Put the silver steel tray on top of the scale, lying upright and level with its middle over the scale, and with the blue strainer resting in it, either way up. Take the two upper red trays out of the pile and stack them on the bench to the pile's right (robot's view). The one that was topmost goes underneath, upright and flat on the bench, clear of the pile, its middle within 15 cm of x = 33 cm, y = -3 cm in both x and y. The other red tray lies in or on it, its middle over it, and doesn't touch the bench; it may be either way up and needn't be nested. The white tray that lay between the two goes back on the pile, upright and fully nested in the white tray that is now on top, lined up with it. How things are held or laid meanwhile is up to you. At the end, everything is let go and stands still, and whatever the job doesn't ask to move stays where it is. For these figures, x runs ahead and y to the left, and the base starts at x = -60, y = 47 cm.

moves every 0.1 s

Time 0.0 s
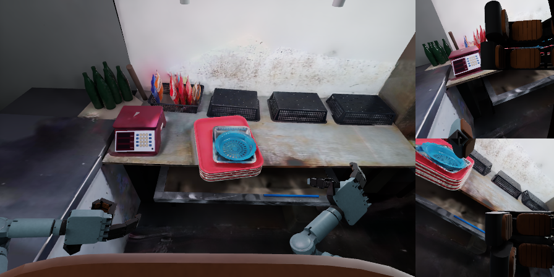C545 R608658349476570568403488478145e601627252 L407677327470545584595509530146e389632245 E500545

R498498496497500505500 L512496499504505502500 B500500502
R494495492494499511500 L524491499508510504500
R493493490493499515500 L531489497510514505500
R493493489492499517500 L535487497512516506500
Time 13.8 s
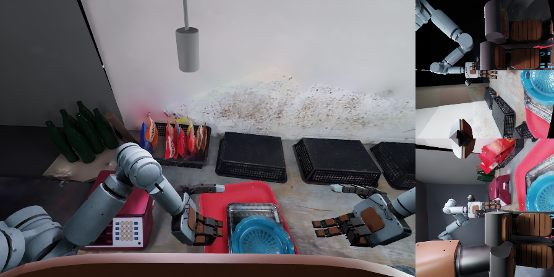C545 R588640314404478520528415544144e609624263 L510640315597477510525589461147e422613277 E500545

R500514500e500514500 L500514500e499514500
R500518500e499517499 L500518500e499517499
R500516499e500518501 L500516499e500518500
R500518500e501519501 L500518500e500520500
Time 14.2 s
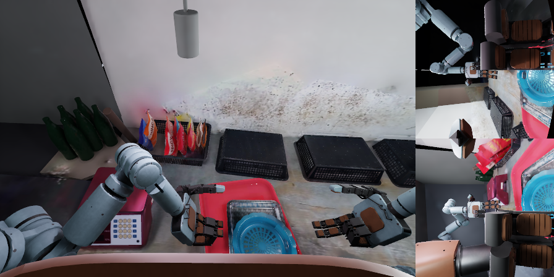C545 R588641314404478520528415544144e609624263 L510641314597477510525589461147e422613277 E500545

R500518500e500518500 L500518500e500518500
R500517500e500517500 L500518500e499518500
R500517500e500517500 L500518500e500518500
R500518500e500518500 L500517500e500518500
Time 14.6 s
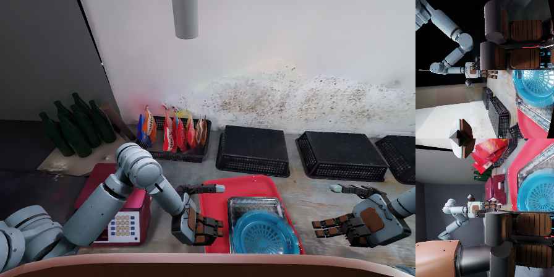C545 R588641314404478520528415544144e609624263 L510641314597477510525589461147e422613277 E500545

R500518500e500518500 L500517500e500518500
R500517500e500517500 L500518500e499518499
R500517500e500517500 L500518500e499518500
R500517500e500518500 L500518500e500518500
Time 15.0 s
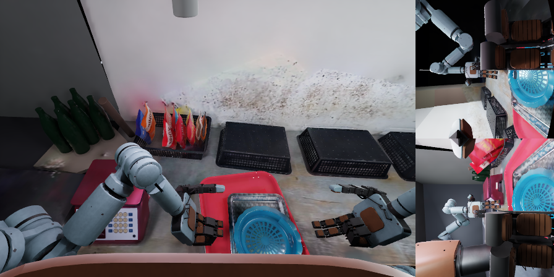C545 R588640314404478520528415544144e609624263 L510641314597477510525589461147e422612277 E500545

R500518500e500518500 L500518500e500518499
R500512500e500512500 L500511500e500512500
R500505500e500505500 L500505500e499506500
R500503500e500503501 L500503500e500504500
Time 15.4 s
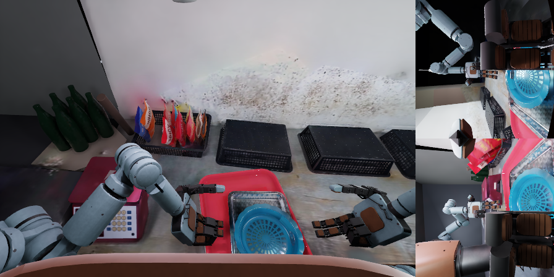C545 R588641314404478520528415544144e609624263 L510641314597477510525589461147e422613277 E500545

R500503500e500504501 L500503500e500504500
R500503500e501505501 L500503500e500505501
R500503500e501505502 L500503500e500505502
R500503500e501506502 L500503500e500506502
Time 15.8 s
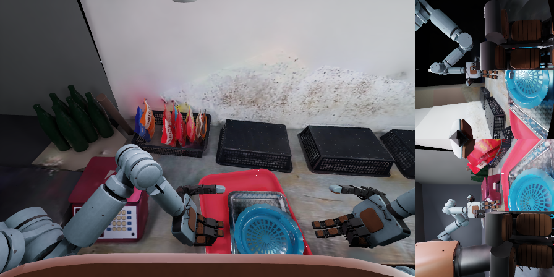C545 R588641314404478520528415544144e608624262 L510641314597477510525589461147e422613277 E500545

R500502500e501507503 L500502500e500507502
R500503500e500505501 L500503500e500505501
R500503500e500503500 L500503500e500504500
R500503500e501504501 L500503500e500504500
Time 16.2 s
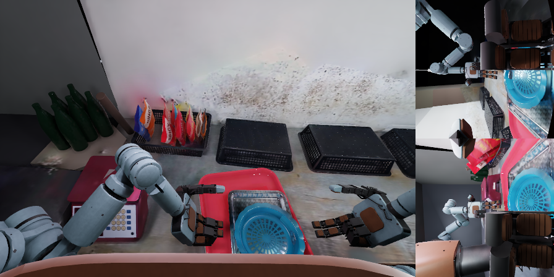C545 R588641314404478520528415544144e608625263 L510641314597477510525589461147e422613277 E500545

R500503500e501505501 L500503500e500505501
R500503500e501505502 L500503500e500505502
R500502500e501506503 L500503500e500506502
R500502500e501507503 L500503500e500507502
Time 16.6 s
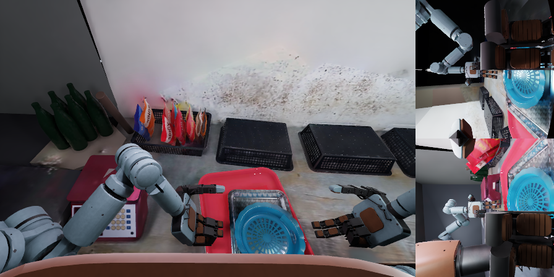C545 R587641314404478520529415544144e608624263 L510641314597477510525589461147e422613277 E500545

R500504500e500505501 L500503500e500505500
R500503500e500503500 L500502500e500504500
R500502500e501503501 L500502501e500503501
Re501503501 Le500503501
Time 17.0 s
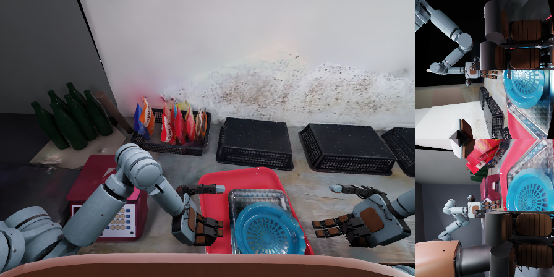C545 R588641314404478520528415544144e608624263 L510641314597477510525589461147e422613277 E500545

Re501503502 Le500503501
Re501503502 Le500503501
Re501503502 Le500503501
Re501503502 Le500503501
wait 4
R497505502 L498505501
R494509504 L496509503
R490515505499499499500 L493515506498500500500
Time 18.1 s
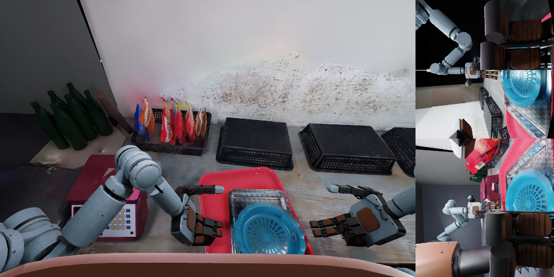C545 R586644316404479520528415544144e608625262 L509644315597477510525588461147e421614277 E500545

R487520507e505502492 L491520509497500500500
R486521507e506502492 L490521509497499500500
R487522506499498500500 L490521509497499500500
R484514504 L493515506
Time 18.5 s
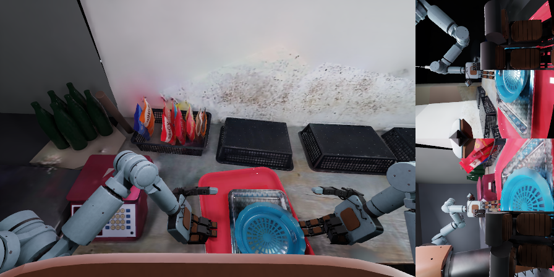C545 R580652319404479518527415545143e608626259 L505652319597477511525587457146e418615277 E500545

R483506501 L497508502
R482502501 L499504501
R482500500 L500503500
R483500500 L500503500
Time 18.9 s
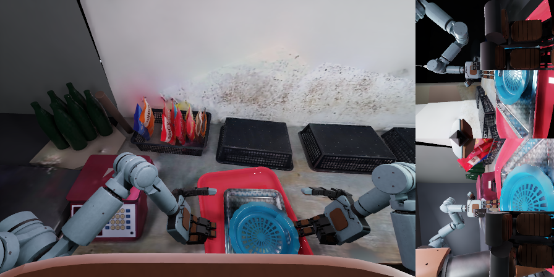C545 R573653319404479518527415546142e604626259 L505654320597477511526587457146e418615276 E500545

R483500500e498501499 L500503500
R491503499e503501498 L501502500
R499506499 L502502500
R498505500 L506502500
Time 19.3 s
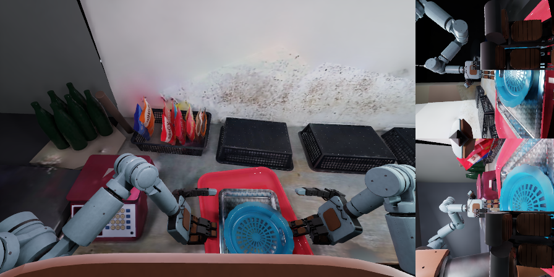C545 R569654320404479518527415545143e603627258 L505655320597477512526587457144e418615276 E500545

R495504500 L509502500
R493502500 L509501499
R493501500 L508500499
R496501499 L505500500
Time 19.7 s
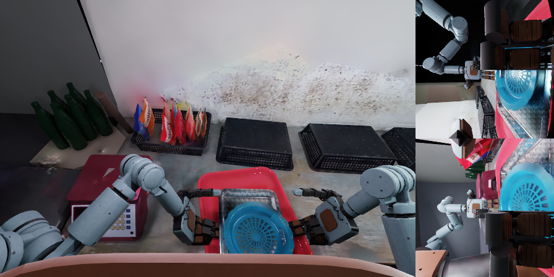C545 R567655319404479518527415546143e602627258 L509655319597477511526586457144e421614276 E500545

hold
hold
hold
hold
R499494500500500500480 L500494500500499500477
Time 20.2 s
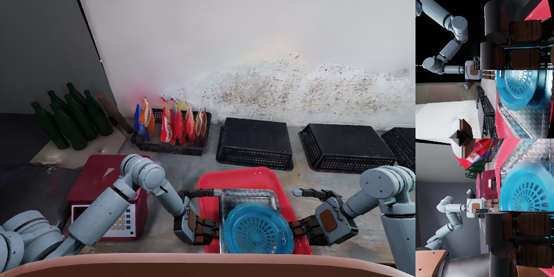C545 R567655319404479518527415546138e601627258 L509655319597478512525587457138e421614277 E500545

R500488500500500500480 L500489500500499500477
R500475501 L500475500
R499463501 L501462500
R500454501 L501453501
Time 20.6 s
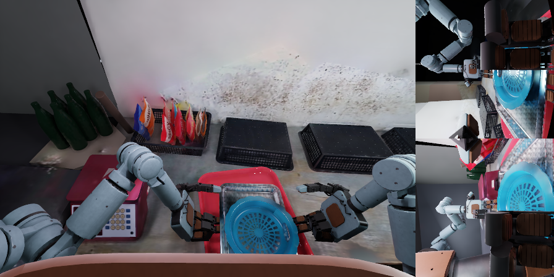C545 R567643319404480520527416547127e602624264 L508643319597479513525587456125e422611280 E500545

R500448501e509483530 L501448501
R499452501e535479526 L501452501
R500458501 L501456500
R502472500 L501470500
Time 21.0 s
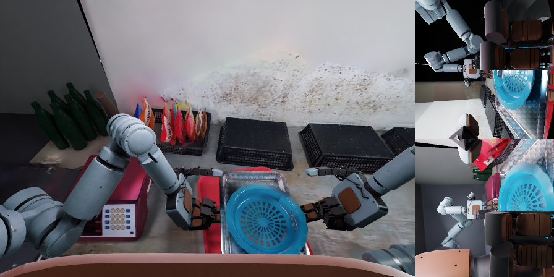C545 R567623320404480520528416546128e611616274 L508624320597479513525587457126e425604285 E500545

R501483500e518487510 L501482501
R500492500e512493505 L501491500
L501497500
hold
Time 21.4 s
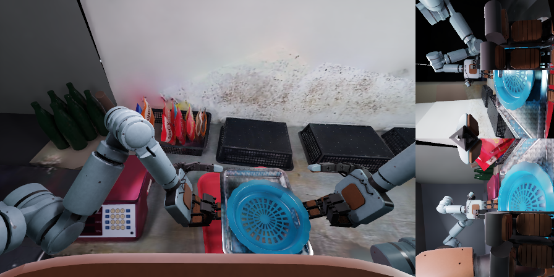C545 R567620320404480519527415546127e614613276 L508621320597478513525587457126e426602286 E500545

hold
B502506504
B503511507
B504515509
B505518511
B506518511
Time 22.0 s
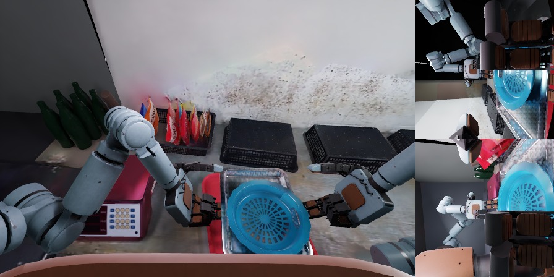C545 R567620320404480519527415546127e615613276 L508621320597478513525587457126e426602286 E500545

B506518511
B506518511
B506519512
B506519512
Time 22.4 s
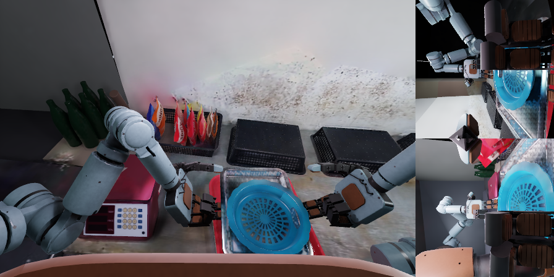C545 R567620320404480519527415546127e615613276 L508621320597478513525587457126e426602286 E500545

B506519512
B505518512
B505518511
B505518511
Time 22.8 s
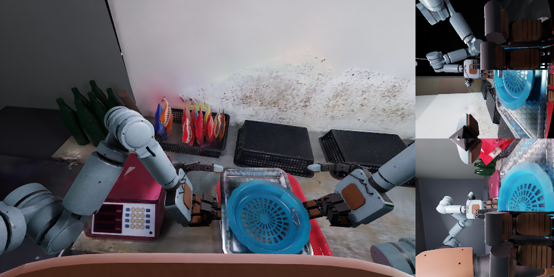C545 R567620320404480519527415546127e615613276 L508621320597478513525587457126e426602286 E500545

B506518511
B506518512
B506518512
B506518512
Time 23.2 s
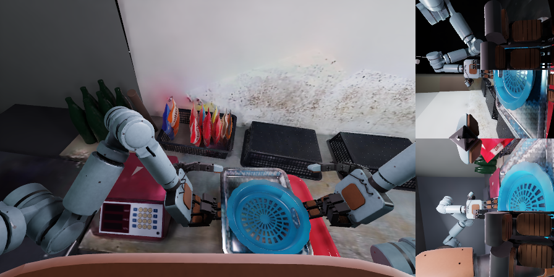C545 R567620320404480519527415546127e615613276 L508621320597478513525587457126e426602286 E500545

B506518512
B506519512
B506519511
B506519511
